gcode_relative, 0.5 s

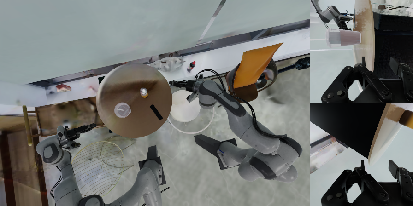R 646 38 1102, 47 76 -44, -16 57 81, 56. L 475 643 1087, 20 -96 -22, -8 21 -98, 56. Camera 441 215 2034, 9 -2 -100, -23 -97 0

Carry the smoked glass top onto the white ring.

T1 G91 G1 X-0.1 Y-0.8 Z-0.1 A0.0 B0.0 C0.0 S55.6
T2 G91 G1 X0.0 Y0.0 Z0.0 A0.0 B0.0 C0.0 S56.5
